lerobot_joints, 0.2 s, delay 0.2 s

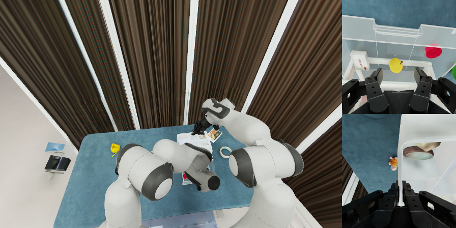R joints 9 17 -6 -109 45 115 17, 591 -79 241, -7 62 -78, -99 -12 0, 5. L joints -13 19 -34 -138 88 140 0, 395 -81 72, 57 14 -81, -24 97 0, 56. Camera -70 67 1103, 70 1 -71, -1 -100 -2
{"right_j1.pos": 9.2, "right_j2.pos": 16.9, "right_j3.pos": -6.1, "right_j4.pos": -109.5, "right_j5.pos": 45.5, "right_j6.pos": 115.0, "right_j7.pos": 17.3, "right_grip.pos": 6, "left_j1.pos": -12.6, "left_j2.pos": 19.5, "left_j3.pos": -34.0, "left_j4.pos": -138.0, "left_j5.pos": 87.5, "left_j6.pos": 140.2, "left_j7.pos": -0.3, "left_grip.pos": 66}

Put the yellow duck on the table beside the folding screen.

{"right_j1.pos": 9.4, "right_j2.pos": 17.0, "right_j3.pos": -6.0, "right_j4.pos": -110.3, "right_j5.pos": 45.1, "right_j6.pos": 115.7, "right_j7.pos": 16.7, "right_grip.pos": 0, "left_j1.pos": -15.1, "left_j2.pos": 23.6, "left_j3.pos": -32.6, "left_j4.pos": -135.6, "left_j5.pos": 92.9, "left_j6.pos": 135.9, "left_j7.pos": -4.3, "left_grip.pos": 66}
